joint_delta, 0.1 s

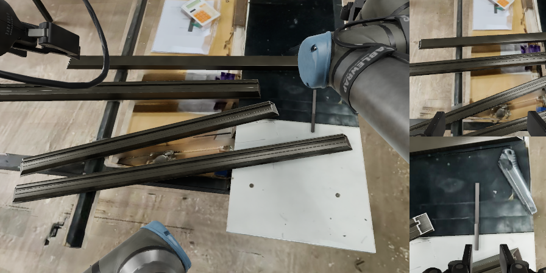R joints -74 -96 -108 -59 89 20, 551 -233 166, 13 0 -99, -7 -100 -1, 32. L joints -46 -53 -110 -85 72 40, 375 307 416, 49 0 -87, 1 -100 0, 87. Camera 75 -2 751, 45 11 -89, 12 -99 -6

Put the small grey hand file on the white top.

R497410525523512503501
